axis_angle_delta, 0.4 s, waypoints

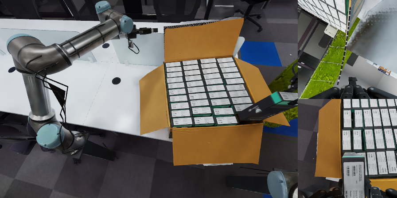R 272 -396 398, -6 24 -97, 98 21 -1, 41. L 662 171 378, 22 -97 -5, 84 21 -50, 0. Camera -62 20 879, 46 18 -87, 19 -98 -10

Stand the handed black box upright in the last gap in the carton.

right position: -0.8 4.2 -9.1; rotation: -0.98 -0.21 0.01 13.4; gripper: 0.1
left position: 0.0 0.0 0.0; rotation: 0.38 0.02 0.93 0.1
